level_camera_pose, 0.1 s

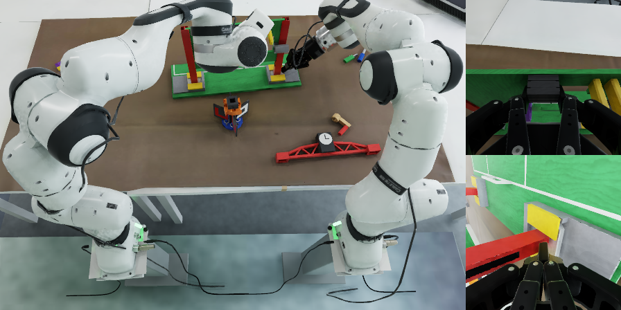R 194 1039 848, -74 64 -20, 62 77 18, 0. L 14 806 802, -8 62 78, 99 -1 11, 41. Camera 1089, -1 91 42, 100 1 0
R548760462426564480562577518000 L503702450492562578599499511041

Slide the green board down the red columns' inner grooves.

R545759460425563480561577517000 L505706451491564577599499512001
